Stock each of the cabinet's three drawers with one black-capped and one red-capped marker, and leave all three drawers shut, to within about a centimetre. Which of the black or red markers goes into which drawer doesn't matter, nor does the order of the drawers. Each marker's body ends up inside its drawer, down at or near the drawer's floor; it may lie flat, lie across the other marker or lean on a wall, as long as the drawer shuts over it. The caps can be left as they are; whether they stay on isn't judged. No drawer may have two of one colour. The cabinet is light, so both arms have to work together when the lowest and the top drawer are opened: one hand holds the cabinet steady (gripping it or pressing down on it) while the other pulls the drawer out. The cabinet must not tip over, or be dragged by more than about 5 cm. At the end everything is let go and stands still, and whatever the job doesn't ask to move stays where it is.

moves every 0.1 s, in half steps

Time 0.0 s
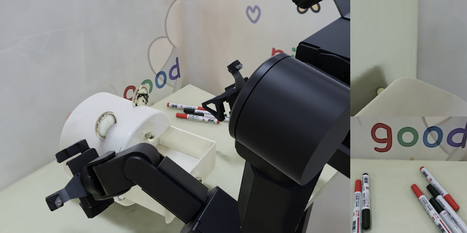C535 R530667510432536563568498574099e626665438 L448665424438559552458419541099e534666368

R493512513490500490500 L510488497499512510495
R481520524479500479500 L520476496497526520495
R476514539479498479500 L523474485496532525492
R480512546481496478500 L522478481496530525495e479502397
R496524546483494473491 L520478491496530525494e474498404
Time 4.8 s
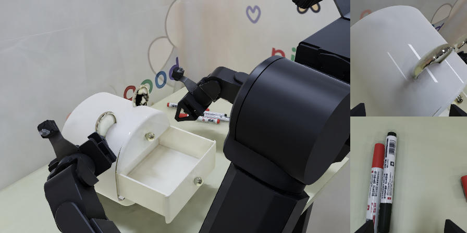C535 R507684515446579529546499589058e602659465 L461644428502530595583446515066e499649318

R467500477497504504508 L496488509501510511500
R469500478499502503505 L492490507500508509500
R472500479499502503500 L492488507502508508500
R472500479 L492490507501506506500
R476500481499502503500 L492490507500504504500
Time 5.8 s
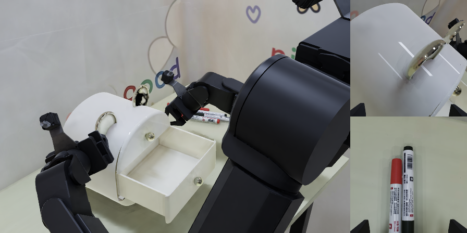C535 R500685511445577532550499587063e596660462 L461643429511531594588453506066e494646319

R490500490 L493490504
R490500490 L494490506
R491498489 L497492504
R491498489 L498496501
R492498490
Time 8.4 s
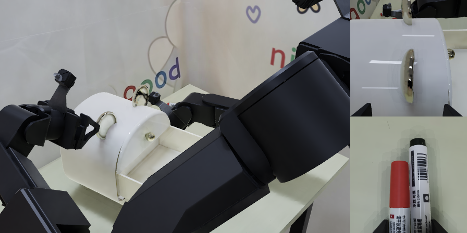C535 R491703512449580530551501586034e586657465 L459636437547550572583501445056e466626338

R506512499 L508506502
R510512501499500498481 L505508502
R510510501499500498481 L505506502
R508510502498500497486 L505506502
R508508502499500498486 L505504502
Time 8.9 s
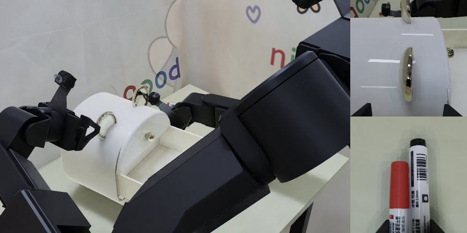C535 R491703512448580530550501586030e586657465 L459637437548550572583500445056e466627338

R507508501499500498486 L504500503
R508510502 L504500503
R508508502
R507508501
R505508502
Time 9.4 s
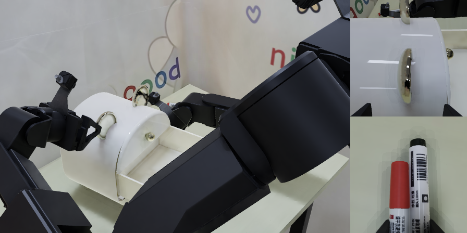C535 R491703512448580529550501587029e587656465 L460637437548550572583500445056e466627338

R506508503
R507508501
R507508501
R505508502
R505508502
R508490502
R508472502
R507444501501500502490
R505426502505500509490
R499418503507502512490
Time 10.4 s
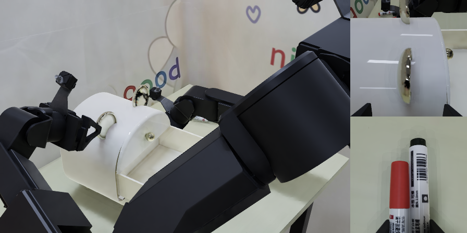C535 R493697511450582528549501587029e589657465 L460637437548550572583500445056e466627338

R497440504506502510490
R500448504506502510490
R508456502505502509490
R509454504505502509490
R507458508505502509490
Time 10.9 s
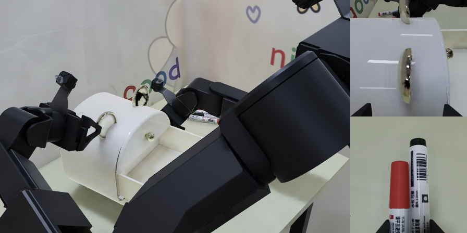C535 R494690510447580529549500587030e591658464 L460637437548550572583500445056e466627338

R504458507505502509490
R506462506504502507490
R506466506502502508490
R506466506502502508490
R508466507504504507490
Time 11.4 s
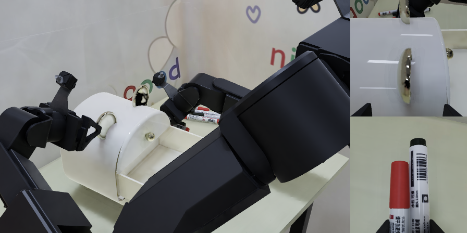C535 R494685510446579530549500587029e592658464 L460637437548550572583500445056e466627338

R506472506504502507490
R504478507503502505490
R505480509
R502480508
R502480508
R502480508
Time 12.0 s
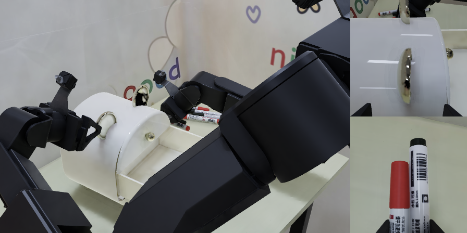C535 R495684510445578531549501587029e592659464 L460637437548550572583500445056e466627339

R503486505
R502494503
hold
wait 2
R517478486500490504490 L508512518500496500491
R535458472502482508490 L519526538500494500491
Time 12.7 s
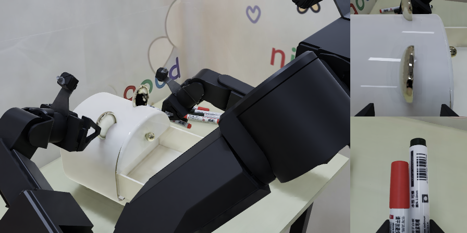C535 R497680508442576528546502589029e595659464 L460640439546551572584500446049e467628340

R532462484504488507490 L525520532
R529460482503486510490 L520510523502500499496
R527450467501480511490 L505506518501498502495
R543442467506480510490 L507510521
R529462482504488507490 L511508519
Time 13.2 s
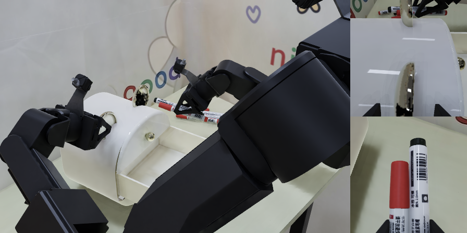C535 R506671502433572520532503595029e607660464 L465643446547550573584500446042e470634345

R526460481504486507490 L507506512
R528452468501480511490 L499508507
R544446468504478511490 L502510512
R530464481504486507490 L503508510
R525464479505486504490 L497504504500498500486
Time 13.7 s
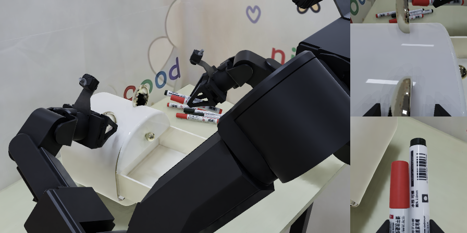C535 R513661495426567510517504599029e617659466 L467645448547550572584500445038e471636348

R526456460503478505490 L492502498500496500486
R535450460506476506490 L492500498500496500493
R532456455507472501490 L495500498500498500491
R524458445508468498490 L496498500501500502491
R511468457506476499490 L496498500501500502495
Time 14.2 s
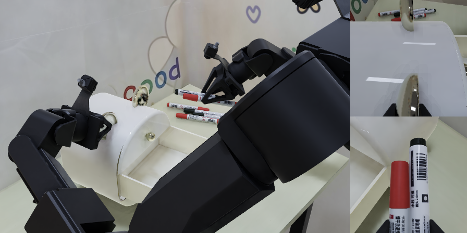C535 R521651484425566495494501600029e624655471 L467645448546550573585500447017e472636348

R501476449506474494490e505470550 L497498499500498500491
R496476436508468489490e491460567 L497498499500498500490
R493478433514462483490 L499498498500500500491
R482482430512464484490 L497500499500500500492
R473492430511466483490e438462562 L497498499500500500492
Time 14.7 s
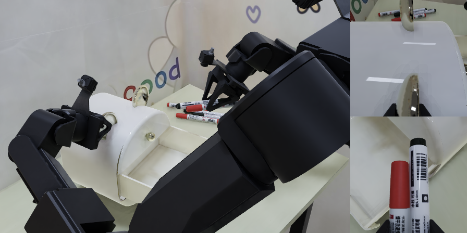C535 R521649470439577481468498595029e620648482 L467645448546550573585500447017e472636348

R467494424508466482490e428456563
R472500438512468480490
R475506455508476482490
R471510457505482484490e436466533
R474504469501488493490e454462537
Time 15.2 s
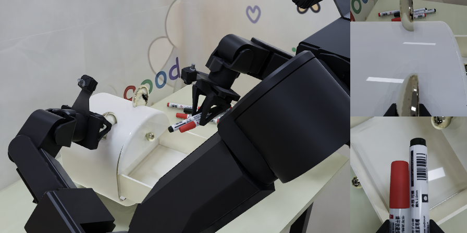C535 R516649456456586475448498586029e606640493 L467645448546550573585500447017e472636348

R483502482505488493490
R490510490505492488490
R486510483504492491490e464462529
R483504482502492495490e464454534
R489504488505490493490
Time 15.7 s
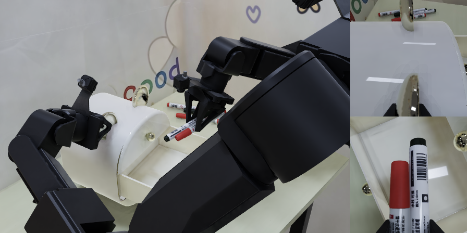C535 R513649452462589474442499581029e598633499 L467645448546550573585500447017e472636348

R491508496504494491490
R488510491504494491490e467462523
R484504488503494494490e465452528
R490500499505496497490
R496504505
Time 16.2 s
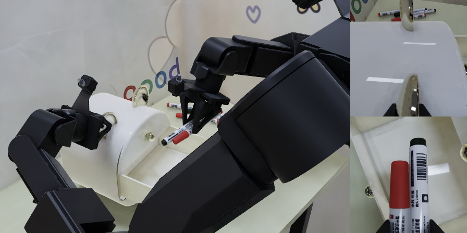C535 R512650450467591474439500579029e593627502 L467645448546550573585500447017e472636348

R498508505
R499508503
R499508503
R499508503
R497504504
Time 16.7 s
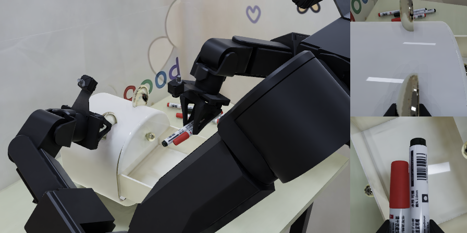C535 R512650450467591474439500579029e593627502 L466645448546550573585500447017e472636348

R497502504
hold
hold
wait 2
R487516493496484505490
R476536486490470510490
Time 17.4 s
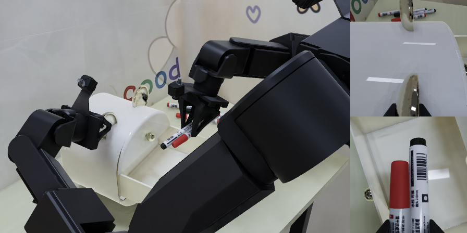C535 R510652448466589469432499573029e592626503 L466645448546550573585500447017e472636348

R473552492487470505490e481476511
R472554491487470505490e472478507
R474552498492470507490
R473556497491472505490
R480560493492468502490
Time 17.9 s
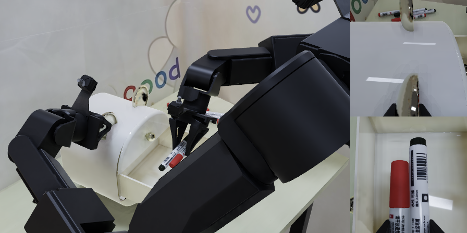C535 R506665446472582451413500549029e588623503 L466645448546550573585500447017e472636348

R479558496493468504490
R487552505496480500490
R490546506498490497490
R495534498
R495528496
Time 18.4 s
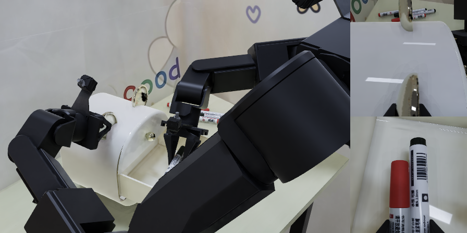C535 R504675448479581445407500536029e582625500 L466645448546550573585500447017e472636348

R499524494
R501522490
R501516490499500498514
R500508491498500501513
R498504492498500501510
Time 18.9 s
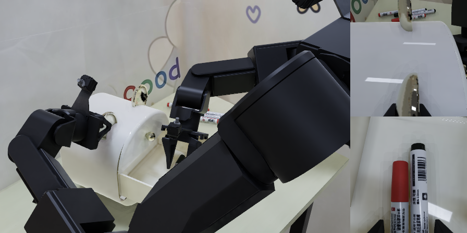C535 R504679448479582446407500536040e582626500 L466645448546550573585500447017e472636348

R498500488
R499500489
R499500489
R499478489496508500500
R497456490492514502500
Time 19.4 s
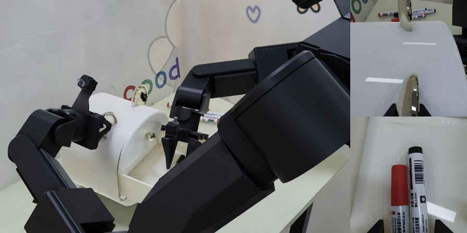C535 R504677447478580445408502540040e583627500 L466645448546550573585500447017e472636348

R505434493495520507500
R514430501496530505500
R529438498497530504500
R529446491500528504500
R531450482498528505500
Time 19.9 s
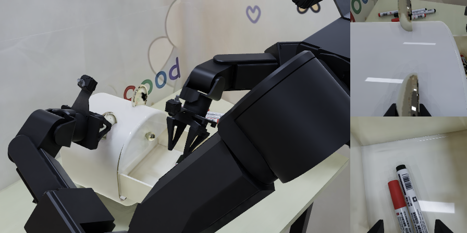C535 R505664447461579453424501565040e594629501 L466645448546550573585500447017e472636348

R531454485500530504500e555528488
R534460488501530502500
R531458485500528504500
R531458490502528503500
R532458491502530503500
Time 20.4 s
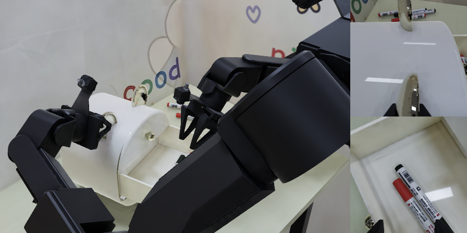C535 R510656447449580468449501586040e603635497 L466645448546550573585500447017e472636348

R524470489502516503500
R515482485
R503492498
R502494499
R502494499
R502494499
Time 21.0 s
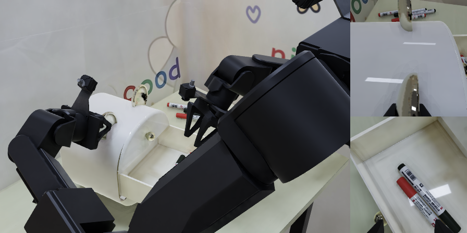C535 R512654445447579470452501588040e605637496 L466645448546550573585500447017e472636348

R502494499
R503496501
hold
hold
hold
hold
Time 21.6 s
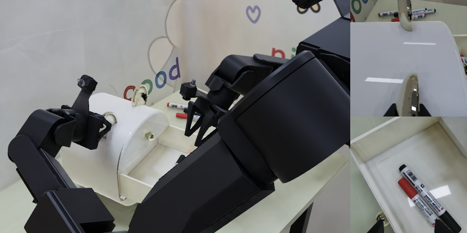C535 R513653445447579470452500588040e605637495 L466645448546550573585500447017e472636348

hold
hold
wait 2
R510510492498514508500
R521522484497528515500
R540536461491528512500
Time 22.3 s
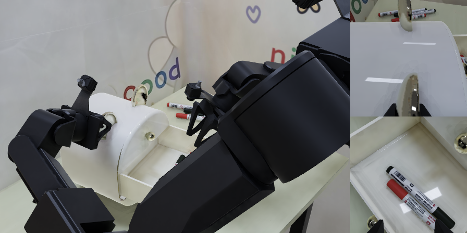C535 R514656446437575480466496594040e611641491 L466645448546550573585500447017e472636348

R538532458492528514500
R532526459493528516500
R533530452490526515500
R528532452490526515500
R523528451489528517500
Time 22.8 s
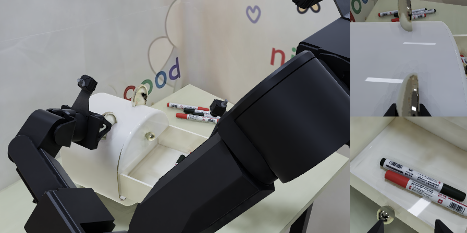C535 R522663443422563502497493600040e626652474 L466645448546550573585500447017e472636348

R518528454491528517500
R518534454490528515500
R511536462493530516500
R512546464494530510500
R502548467496530509500
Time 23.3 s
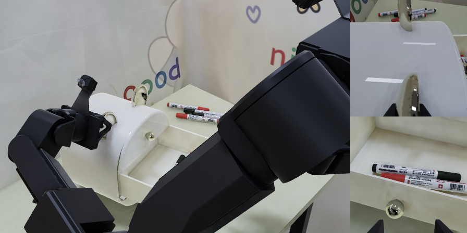C535 R525667438416548526527496596040e635660452 L466645448546550573585500447017e472636348

R492546470497530511500
R484546475498530513500
R479548479500530512500
R467544491500518504500
R454536503499508498500
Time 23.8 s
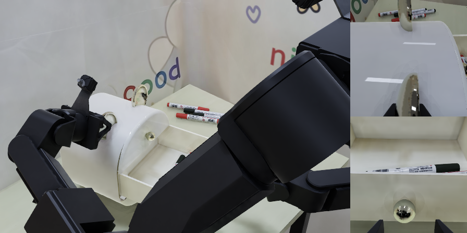C535 R521674436419538545548500588040e631664434 L466645448546550573585500447017e472636348

R444520522
R431506532
R427500534
R427502534e434508505
R443504525e449506499
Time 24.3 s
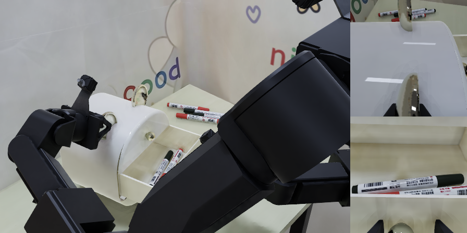C535 R507675445419537546549499587040e619666438 L466645448546550573585500447017e472636348

R443504525
R434506525
R440504524
R447502520
R448508518
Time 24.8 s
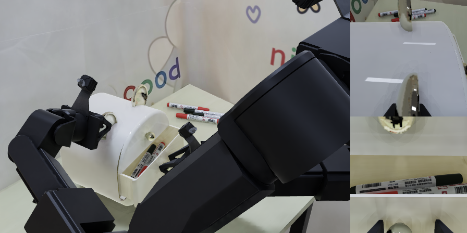C535 R496675451420537546550499587040e608666441 L466645448546550573585500447017e472636348

R448506518
R454502516
R468504509
R471504505
R476504502e473496513
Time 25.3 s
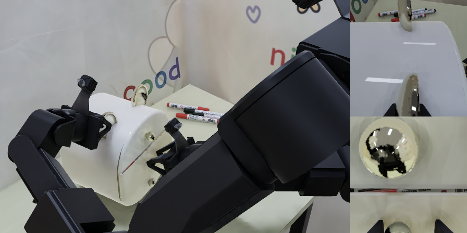C535 R489675455420537547550499587040e602666443 L466645448546550573585500447017e472636348

R478504501e474494515
R481502495
R486502492
R510518481
R533536468
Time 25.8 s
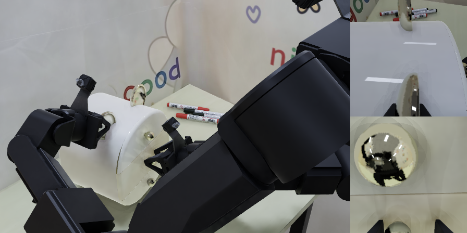C535 R489676455419536547551500586040e601666444 L466645449546550573585499448017e472636348

R530534467
R528554473
R514548483499498503500
R513556486
R519566485498500492500
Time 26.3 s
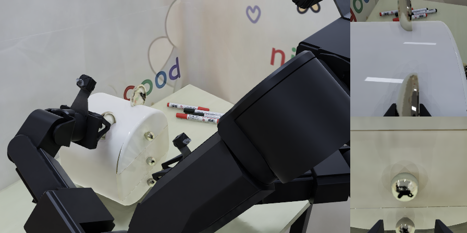C535 R493683452418533547550501587040e606666441 L466645449546550573585499447017e472636348

R516554487499500494500
R503540496
R496534500
R492528502
R488522500
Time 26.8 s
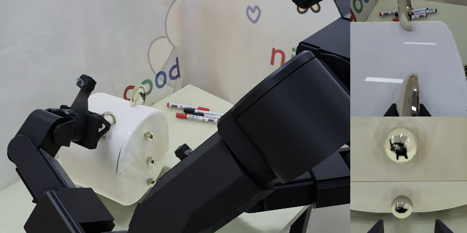C535 R495691452419535547550499587040e607666440 L466645449546550573585499447017e472636348

R486518503500500500500e481498511
R481514504e477498513
R481512499
R489512492
R494512490
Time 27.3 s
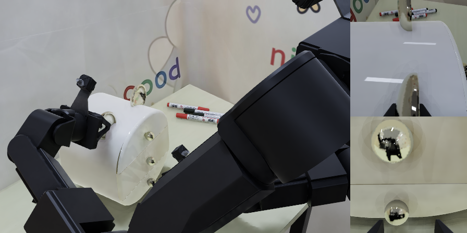C535 R493692454419534548550499586040e605666442 L466645449546550573585499447017e472636348

R493506488
R493506488
R493506488
R493506488
R492504490
R492498493
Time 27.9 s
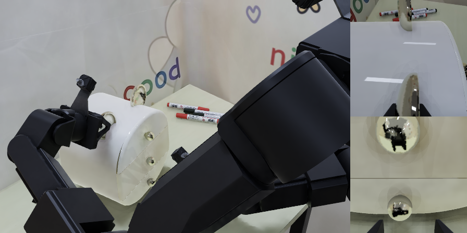C535 R492693453419535547550499587040e604666442 L466645449546550573585499447017e472636348

R494498497
R496498497
hold
hold
R490502503
R481504506
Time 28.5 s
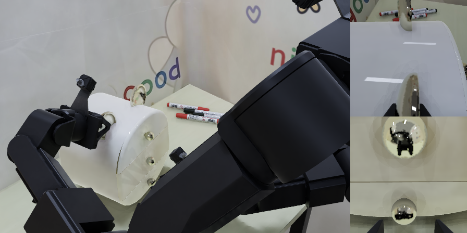C535 R491693453419535547550500587040e603666442 L466645449546550573585499447017e472636348

R478502510
R482502508500498500500
R489504509500498500495
R492504511500500500495
R493502508
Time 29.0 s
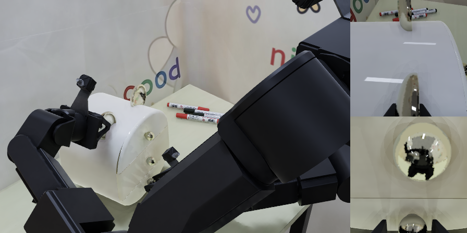C535 R487694453418535545548500588035e599666443 L466645449546550573585499447017e472636348

R495502507
R498500508500502500478e492498511
R500500509500502500478e495498512
R500498504503498501490
R499496503503498501494
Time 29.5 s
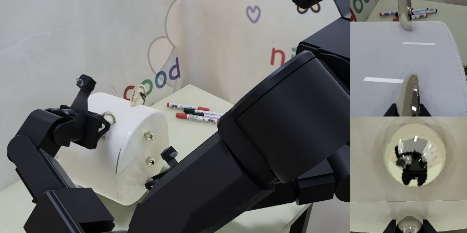C535 R487694454419535546550501587021e599665444 L466645449546550574585499447017e472636348

R498496501503498501494
R498496501501498502494
R516496491501498502504
R533496481
R558500468
R573498459498502501490
R558498468498502501504
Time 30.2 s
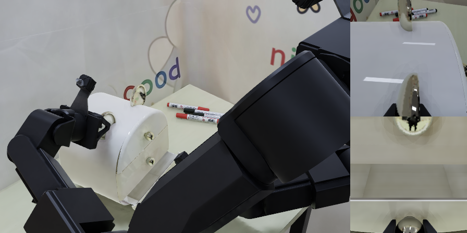C535 R495694449418535546549499587021e606666442 L466645449546550574585499447017e472636348

R555498467
R563498465
R558498465
R557498466
R561500466
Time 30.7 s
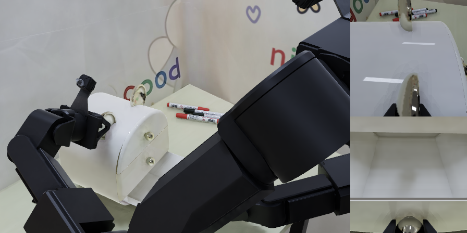C535 R507695443418534546549499587021e616666438 L466645449546550573585499447017e472636348

R565498464
R556500469
R538498479
R533498481
R528498484
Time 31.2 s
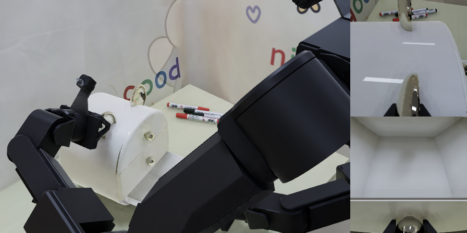C535 R515695438418534546549499587021e624666435 L466645449546550573585499447017e472636348

R526498485
R519498489497500499525
R514498492497500499525
R516500496499502498516
R517506502
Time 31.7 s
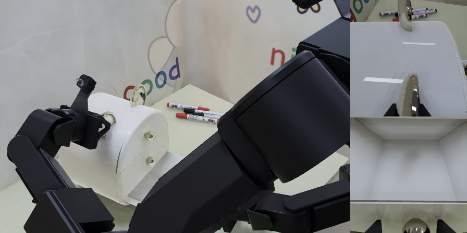C535 R516694436417533545548500588044e626665435 L466645448546550573585499447017e472636348

R516506500
R513506502
R506502506
R517484502499500498500
R531468499498498497500
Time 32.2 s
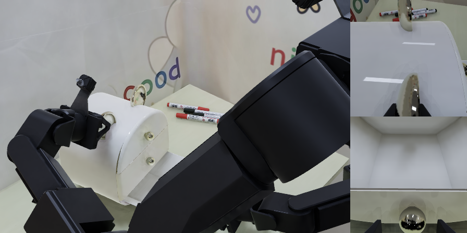C535 R520693436418536545548499588044e628665436 L466645449546550573585499447017e472636348

R539442517494494490500
R534426532489490481500
R526398550489490484500e526482568
R516384557489490485500e512482571
R514388563491494489500
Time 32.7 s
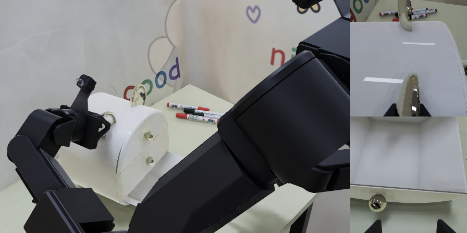C535 R530678443427560532540500591044e636660448 L466645449546550573585499447017e472636348

R513396564495492491500
R504436539
R493464520501500506500
R494494501
R494498501
